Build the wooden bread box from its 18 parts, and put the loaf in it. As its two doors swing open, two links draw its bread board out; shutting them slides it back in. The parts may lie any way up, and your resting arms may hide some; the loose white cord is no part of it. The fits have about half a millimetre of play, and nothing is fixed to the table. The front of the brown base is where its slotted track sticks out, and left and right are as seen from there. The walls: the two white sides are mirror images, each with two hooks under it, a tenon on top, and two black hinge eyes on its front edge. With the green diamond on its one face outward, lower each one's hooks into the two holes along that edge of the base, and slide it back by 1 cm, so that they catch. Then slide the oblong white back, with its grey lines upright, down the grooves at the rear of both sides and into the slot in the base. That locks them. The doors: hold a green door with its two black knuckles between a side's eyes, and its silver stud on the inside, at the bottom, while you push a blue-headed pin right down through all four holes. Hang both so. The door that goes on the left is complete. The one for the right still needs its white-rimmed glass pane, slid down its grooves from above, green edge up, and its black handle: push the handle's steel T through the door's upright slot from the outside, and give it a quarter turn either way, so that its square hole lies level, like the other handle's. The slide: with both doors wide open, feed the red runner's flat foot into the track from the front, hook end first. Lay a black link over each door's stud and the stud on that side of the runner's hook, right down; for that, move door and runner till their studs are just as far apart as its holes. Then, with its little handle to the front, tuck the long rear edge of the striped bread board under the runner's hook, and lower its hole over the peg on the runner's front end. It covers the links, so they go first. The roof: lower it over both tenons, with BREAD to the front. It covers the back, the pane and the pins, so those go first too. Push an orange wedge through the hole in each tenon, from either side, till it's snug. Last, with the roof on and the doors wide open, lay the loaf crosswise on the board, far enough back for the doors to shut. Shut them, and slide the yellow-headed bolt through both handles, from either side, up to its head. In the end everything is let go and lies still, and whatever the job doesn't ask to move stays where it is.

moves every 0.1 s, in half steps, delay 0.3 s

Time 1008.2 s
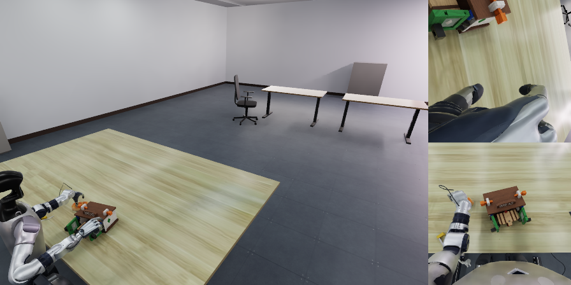C524 R355725482516562577553429546040e313719407 L266763579500600499493501600071e248730515

hold
hold
hold
L499514498
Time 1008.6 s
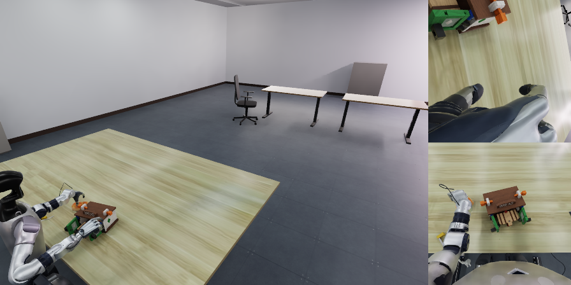C524 R355725482516562577553429546040e313719407 L267762579500600499494501600071e249730515

L499524498
L498532497
L498532494
L500528496
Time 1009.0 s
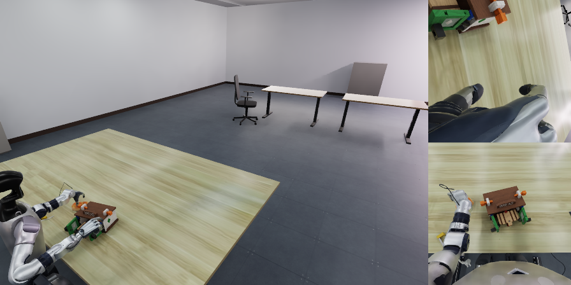C524 R355725482516562577553429546040e313719407 L267763579499600501495499600071e249730515

L500526496
L498520497
L501516497
L502516499
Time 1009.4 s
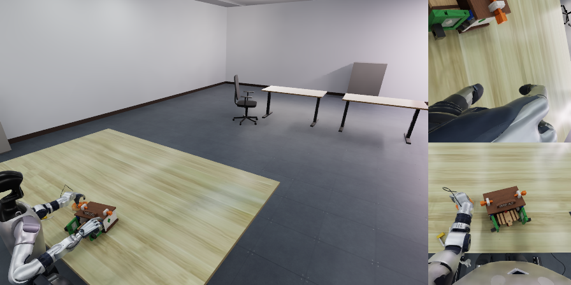C524 R355725482516562577553429546040e313719407 L267768579498600501495499600071e250730515

L502518496
L502514496
L503508498
L502506499
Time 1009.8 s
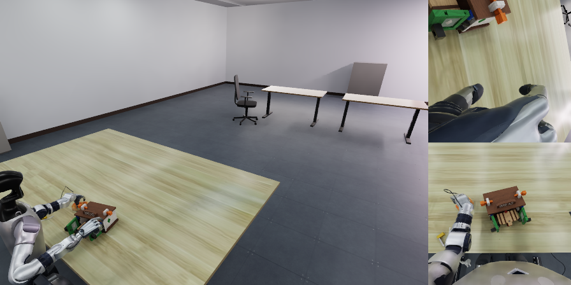C524 R355725482516562577553429546040e313719407 L266770579498600501494499600071e250730515

L503504498
L502504496
L503504498
L502502499
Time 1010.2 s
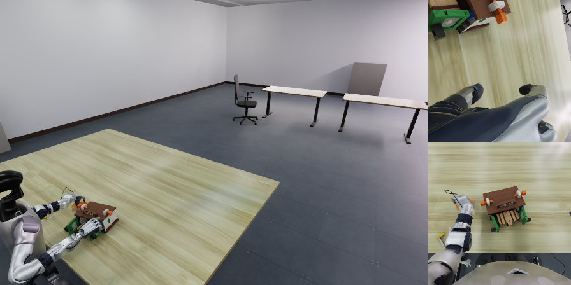C524 R355725482516562577553429546040e313719407 L266771579498600500494499600071e250730515

hold
L500502500500500500460
L500500500498500501460
L499500498498500501460
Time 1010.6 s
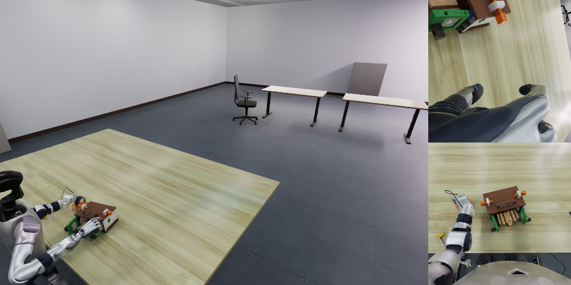C524 R355725482516562577553429546040e313719407 L267771579499600500494500600071e251730515

L499500498498500501460
L500500500500500500460
L498500501501500502460
hold
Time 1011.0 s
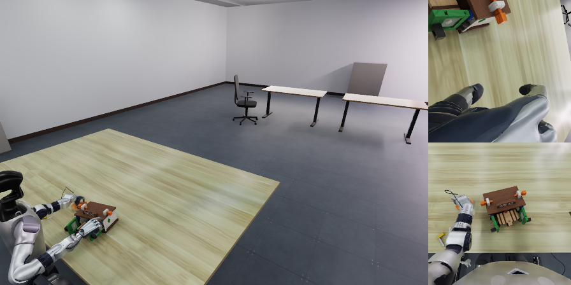C524 R355725482516562577553429546040e313719407 L267771578499600499494501600049e251730515

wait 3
L500472500
L500444500
L501402502
L503378501
L520376509509512499490
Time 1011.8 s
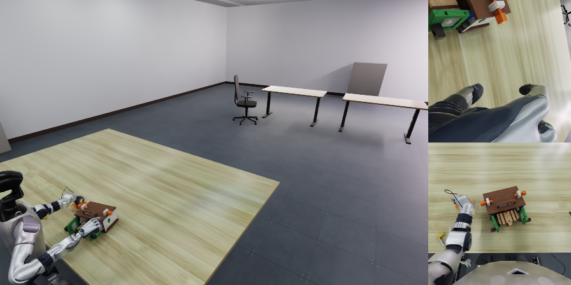C524 R355725482516562577553429546040e313719407 L266769578499600498494502600049e250730515

L540382517516526499490
L553402523520534501490e492468531
L556420524521538503490e493468530
L561436518521540503490
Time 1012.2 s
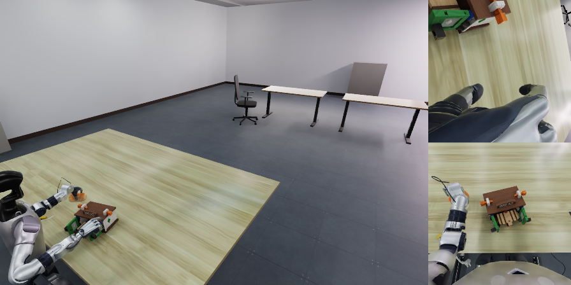C524 R355725482516562577553429546040e313719407 L268750580498600502497498600049e247728518

L565442513520542501490
L563438510523540502490
L562438508523540502490
L563440505523540502490
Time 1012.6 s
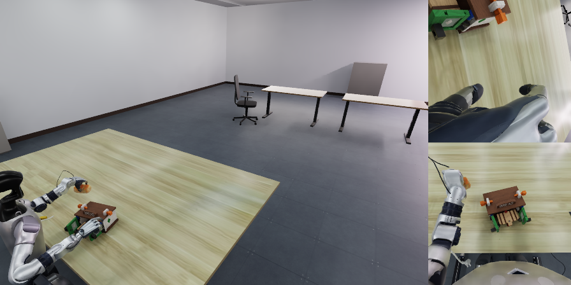C524 R355725482516562577553429546040e313719407 L278735584497598517522484596049e247722523

L562440503522540500490
L562444496520540501490
L559448488520540501490
L559452484521540503490
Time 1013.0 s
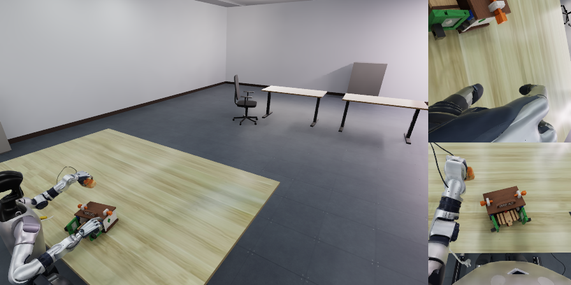C524 R355725482516562577553429546040e313719407 L288724586500595532543471585049e248719525

L559448481520540501490
L560446478520542501490
L559446477520540501490
L556454469520540501490
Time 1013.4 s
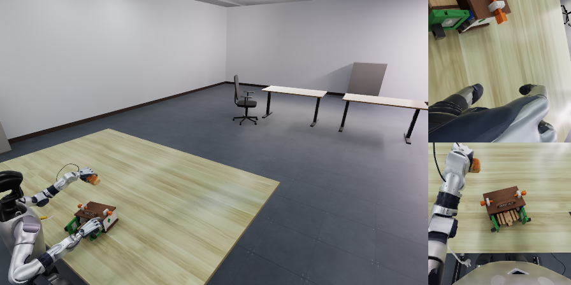C524 R355725482516562577553429546040e313719407 L297718584505591542560464571049e248716527

L553460464518540503490
L550464459519540504490
L551458453518542503490
L551460450518542503490
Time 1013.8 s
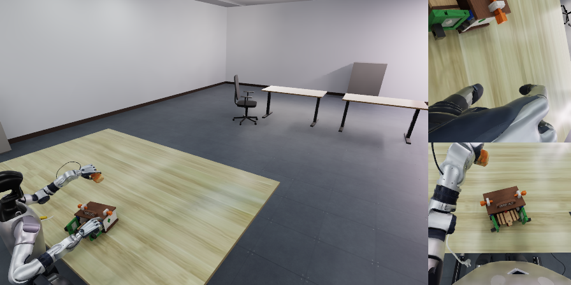C524 R355725482516562577553429546040e313719407 L308710579514585552578459547049e250712528

L551460450518542503490
L547466447518542503490
L541470445517542504490
L534478445515538505490
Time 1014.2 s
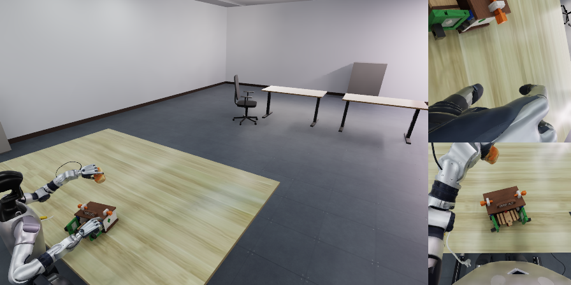C524 R355725482516562577553429546040e313719407 L316704571523579557588458522049e250709529

L529480448512534504490
L521484455509528504490
L512484471504518500490
L510484475503514498490
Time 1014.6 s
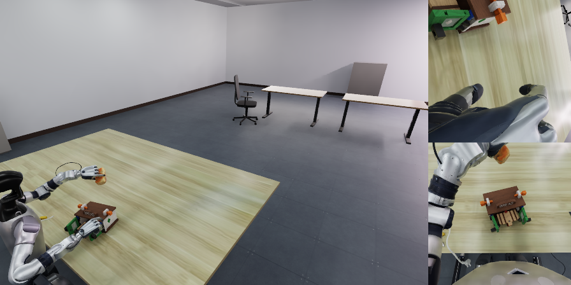C524 R355725482516562577553429546040e313719407 L323702562532574559592462497049e251707530

L509482477502514496490
L509482477503514498490
L509482480502512496490
L508484483502512496490
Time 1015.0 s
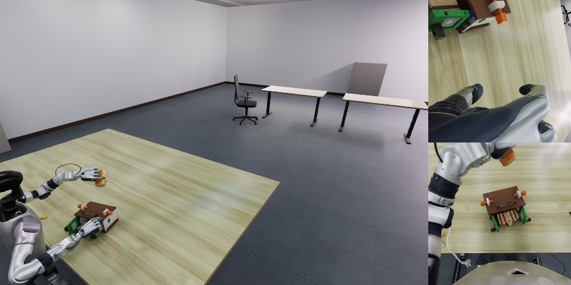C524 R355725482516562577553429546040e313719407 L324702558535573559593465488049e251706530

L508484483502512496490
L508484483502512499490
L504484488501508497490
L503484493
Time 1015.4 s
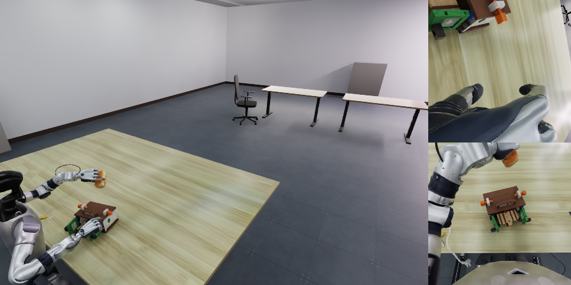C524 R355725482516562577553429546040e313719407 L326702555538571559592467480049e252705530

L499486498497500495490
L500486500497500495490
L500484500496500493490
L500484500496500493490
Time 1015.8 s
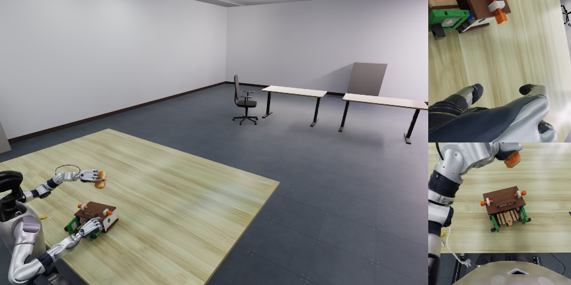C524 R355725482516562577553429546040e313719407 L327701553540571559592469476049e252705530

L500486500496500493490
L500492500
L500494500
hold
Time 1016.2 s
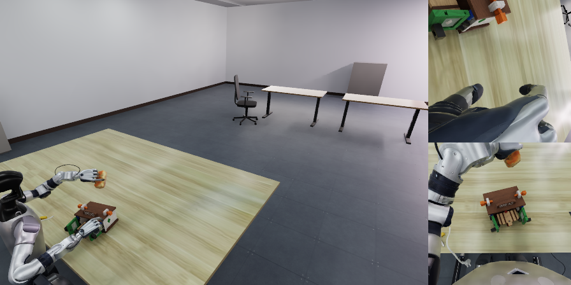C524 R355725482516562577553429546041e313719407 L327700553541571558591467476049e252705531

hold
hold
L509500477508514505490
L519498455513528509490
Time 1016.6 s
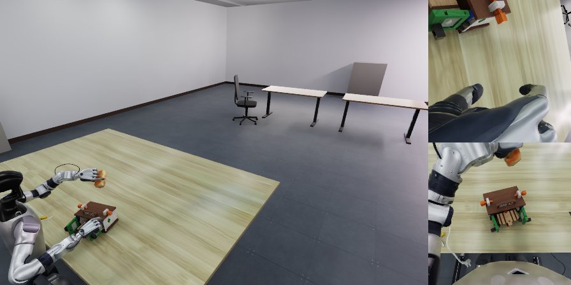C524 R355725482516562577553429546041e313719407 L327700553542571557591466476049e252704531

L521508437519538514490
L516520433519540519490
L511526431517538520490
L506526432517538520490
L506528432517538520490
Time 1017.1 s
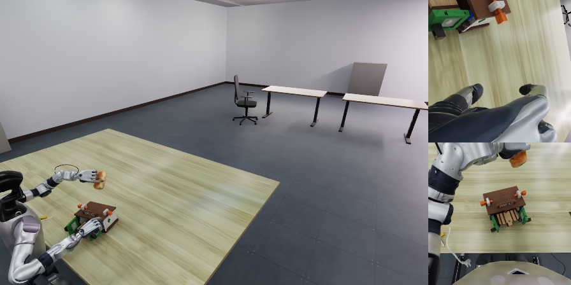C524 R355725482516562577553429546041e313719407 L330699545548568555587473458049e253702531

L506528432518540521490
L501532435518538521490
L496538441518536524490
L490544447517534527490
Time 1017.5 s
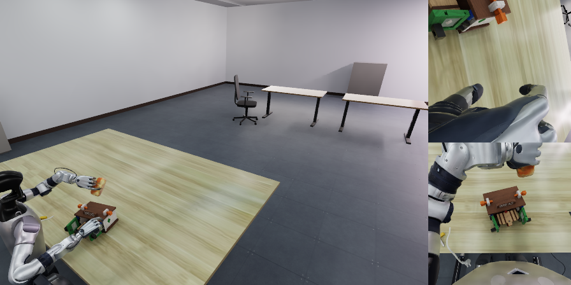C524 R355725482516562577553429546041e313719407 L331702534553568551578485439049e255700531

L487546449517534527490
L483548451517534527490
L483548451517534527490
L479548456518532529490
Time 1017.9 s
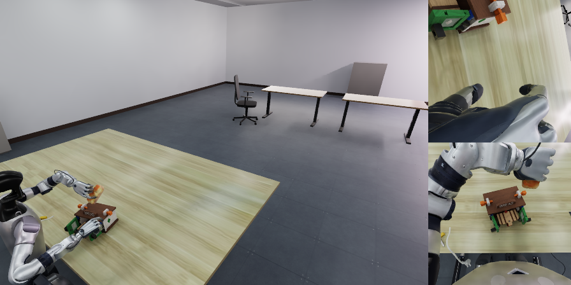C524 R355725482516562577553429546041e313719407 L330708522555571544561502421049e257697530

L474550462518530531490
L469552470518528531490
L467554474517528534490
L464554478517526534490
